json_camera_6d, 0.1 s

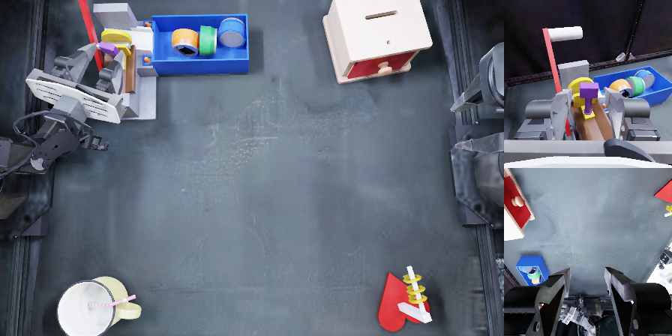R 254 -50 470, -42 17 89, 2 98 -18, 39. L -245 -192 654, 30 -81 51, 95 30 -8, 43. Camera 744, 0 -18 -98
{"right": {"position": [0.254, -0.050, 0.470], "rotation": [0.905, 0.063, 0.420, 0.016, 0.983, -0.183], "gripper": 0.039}, "left": {"position": [-0.245, -0.192, 0.654], "rotation": [0.084, -0.506, -0.858, 0.951, 0.299, -0.083], "gripper": 0.043}}

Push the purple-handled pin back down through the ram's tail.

{"right": {"position": [0.254, -0.050, 0.470], "rotation": [0.906, 0.063, 0.420, 0.016, 0.983, -0.183], "gripper": 0.040}, "left": {"position": [-0.250, -0.174, 0.642], "rotation": [0.086, -0.502, -0.861, 0.950, 0.302, -0.081], "gripper": 0.044}}
